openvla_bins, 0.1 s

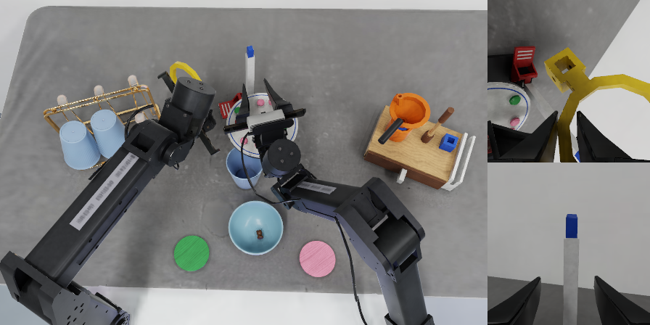R 25 -159 901, -24 -95 21, 97 -23 7, 43. L -92 -119 842, 6 -41 91, -50 -80 -33, 14. Camera 976, -2 -37 -93

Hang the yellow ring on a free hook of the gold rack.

128 128 129 128 128 128 122 121 135 132 128 128 121 0
